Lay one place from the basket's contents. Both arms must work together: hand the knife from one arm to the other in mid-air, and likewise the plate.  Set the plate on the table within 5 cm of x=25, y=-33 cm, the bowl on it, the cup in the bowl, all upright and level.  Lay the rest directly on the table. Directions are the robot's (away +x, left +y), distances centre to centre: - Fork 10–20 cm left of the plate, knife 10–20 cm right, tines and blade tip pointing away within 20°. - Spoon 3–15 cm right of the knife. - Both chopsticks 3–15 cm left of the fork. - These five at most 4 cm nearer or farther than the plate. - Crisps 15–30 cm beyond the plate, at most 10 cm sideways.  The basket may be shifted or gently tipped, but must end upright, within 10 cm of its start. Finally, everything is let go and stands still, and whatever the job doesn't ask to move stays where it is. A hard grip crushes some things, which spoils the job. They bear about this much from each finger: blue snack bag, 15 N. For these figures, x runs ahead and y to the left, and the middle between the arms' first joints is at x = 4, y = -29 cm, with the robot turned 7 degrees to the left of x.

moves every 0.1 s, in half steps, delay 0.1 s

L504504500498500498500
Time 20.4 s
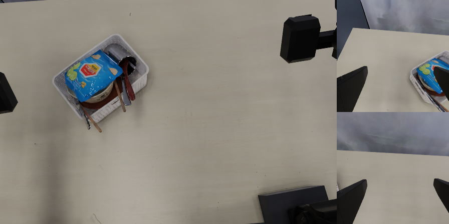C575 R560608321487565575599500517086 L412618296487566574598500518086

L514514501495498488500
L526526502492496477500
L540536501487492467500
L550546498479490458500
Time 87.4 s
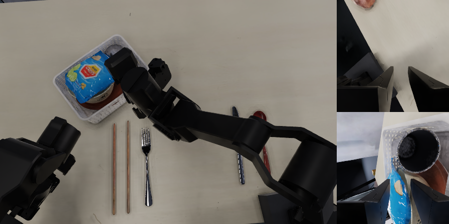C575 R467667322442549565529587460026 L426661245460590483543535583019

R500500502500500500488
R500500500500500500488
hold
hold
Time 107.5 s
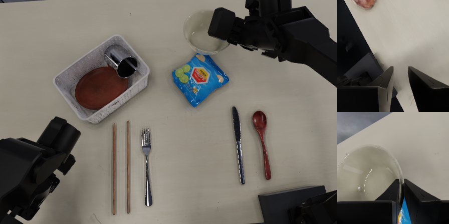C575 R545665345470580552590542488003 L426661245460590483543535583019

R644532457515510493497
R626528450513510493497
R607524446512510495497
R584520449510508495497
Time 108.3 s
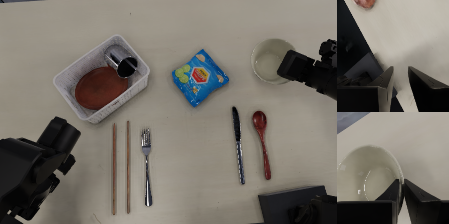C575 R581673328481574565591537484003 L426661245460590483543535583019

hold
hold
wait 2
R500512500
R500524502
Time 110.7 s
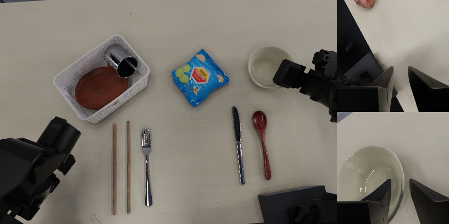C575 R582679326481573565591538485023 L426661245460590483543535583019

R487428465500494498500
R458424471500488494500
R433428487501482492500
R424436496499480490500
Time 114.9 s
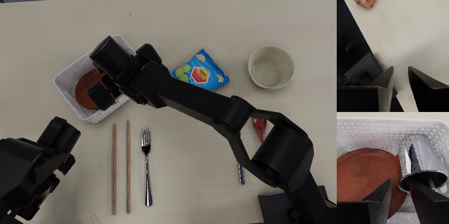C575 R464677324464582544575498566023 L426661245460590483543535583019

R487524513
R491518509
R496508504
hold
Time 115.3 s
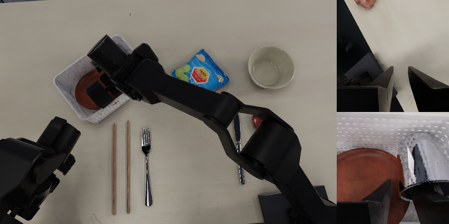C575 R462680326465583544575498566023 L426661245460590483543535583019

R500502500500500500476
R500502500498500500476
R500502500498500500490
hold
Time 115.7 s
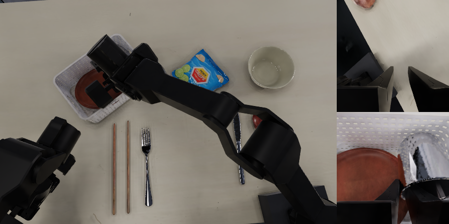C575 R462680326464583543575498566004 L426661245460590483543535583019

hold
hold
R500484496502500502496
R501466490504500504496
R501456490504500504496
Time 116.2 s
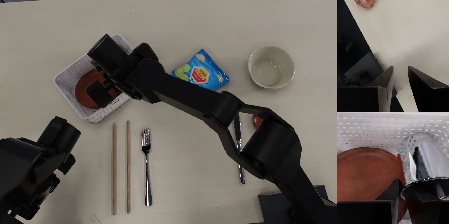C575 R463678325464582544575498566004 L426661245460590483543535583019

R499452492504500504496
R500444498
R502434504502500502496
R503424510502502502496
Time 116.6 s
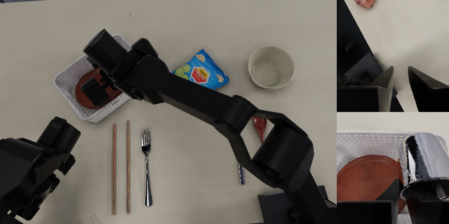C575 R462667325462581545575498566004 L426661245460590483543535583019

R505420512500504502496
R513426509498506504496
R524434506496510506496
R514462501496508504496
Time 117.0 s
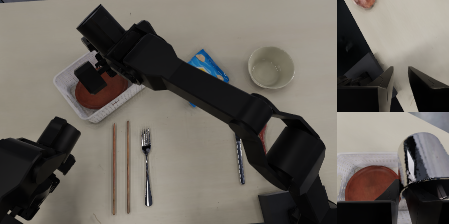C575 R465651327463580546579501562004 L426661245460590483543535583019

R504486500
hold
hold
hold
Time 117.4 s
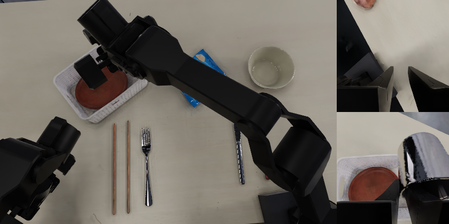C575 R465651327463581546579502561004 L426661245460590483543535583019

hold
R502500500
R510500505498504504496
R521502512494512506496
R532500521489520509496
R540502525485526513496
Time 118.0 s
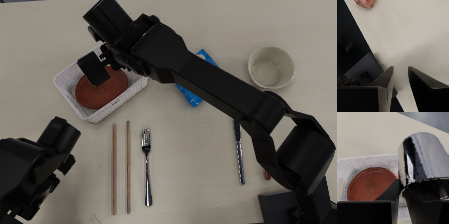C575 R469651329463581546583506555004 L426661245460590483543535583019

R552504528483532515496
R560504531481536517496
R568506531478542518496
R576504534476546520496
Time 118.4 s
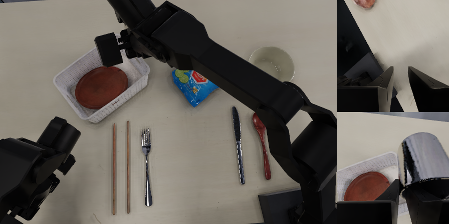C575 R483652337466583545594524526004 L426661245460590483543535583019

R582506533474550522496
R588504531472554526496
R594506528472558526496
R598506526470562528496
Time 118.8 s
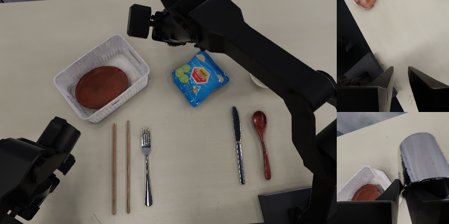C575 R501652343469585542590541483004 L426661245460590483543535583019

R599506520470564530496
R601508516472566530496
R601508512472566530496
R604506508471568532496
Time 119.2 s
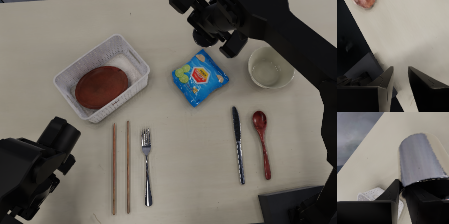C575 R519654346471587540567548443004 L426661245460590483543535583019

R600506502471568532496
R599506496471568532496
R595508492471568532496
R589506487473566532496
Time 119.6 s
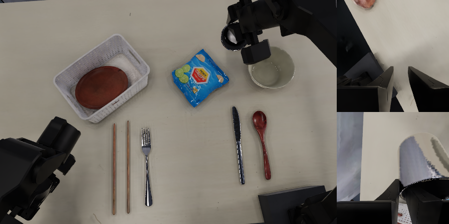C575 R542655345471588537513542410004 L426661245460590483543535583019

R587506485476564530496
R582506480478562530496
R574506478478560528496
R568506479478558526496
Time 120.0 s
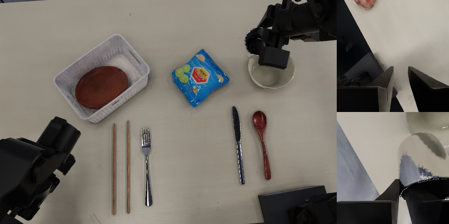C575 R557656342470588537471529409004 L426661245460590483543535583019

R562504479480554526496
R556504478482548525496
R550504478486544521496
R540504479486538519496
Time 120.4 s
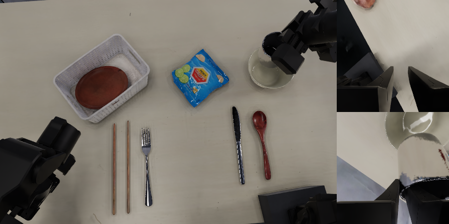C575 R569656337469587537435510424004 L426661245460590483543535583019

R531502482489532517496
R527502486491526513496
R519504489493518509496
R511502493496510506496
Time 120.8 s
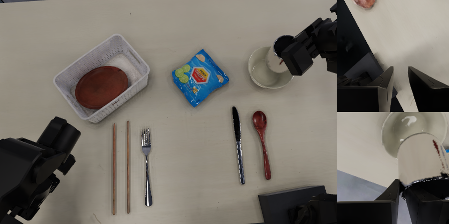C575 R574657334469587538424501435004 L426661245460590483543535583019

R502502496
hold
hold
hold
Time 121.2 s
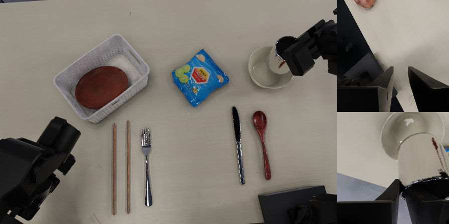C575 R574657334468587538423499436004 L426661245460590483543535583019

hold
R500512502
R502522506
R499530508
R500532506
R500528506
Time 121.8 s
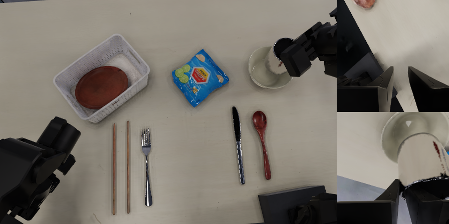C575 R574662335468587538423499436004 L426661245460590483543535583019

R500528506
R500528504
R500526504
R500528502
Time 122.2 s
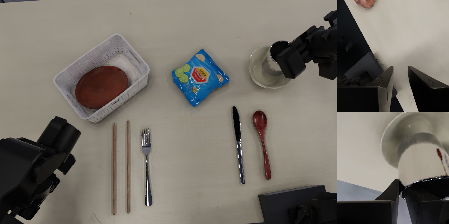C575 R574667336468587538423499436004 L426661245460590483543535583019

R500530500
R500522500
R500522500
R500524500
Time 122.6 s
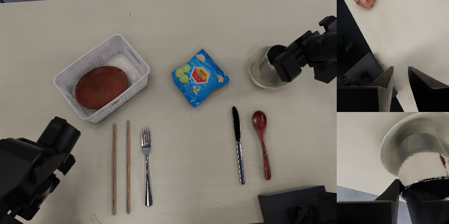C575 R574672336468587538423499436004 L426661245460590483543535583019

R500524498
R500512500
R500504500
R500500500500500500518
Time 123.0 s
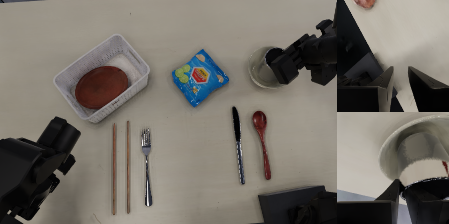C575 R574674336468587538423499436004 L426661245460590483543535583019

R500500500500500500518
R500500500500500500516
hold
hold
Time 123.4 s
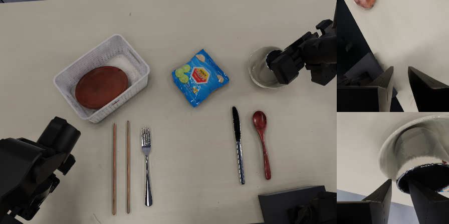C575 R574674336468587538423499436022 L426661245460590483543535583019

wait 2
R505480490
R511458483
R516448481
R516450481
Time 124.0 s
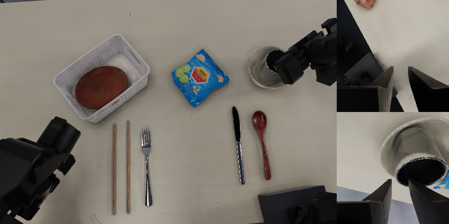C575 R576668334468587538423499437022 L426661245460590483543535583019

R507472489
R502492496
hold
hold
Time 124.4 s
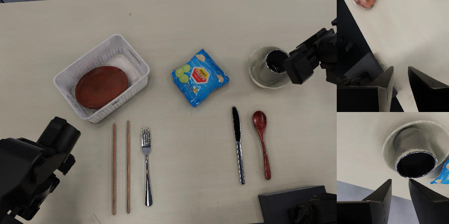C575 R577664332468587538423499437022 L426661245460590483543535583019

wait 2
L507502511502498496500
L525504538505488486500
L550508580510476475500
L567512618515468463500
L575516646517464457500
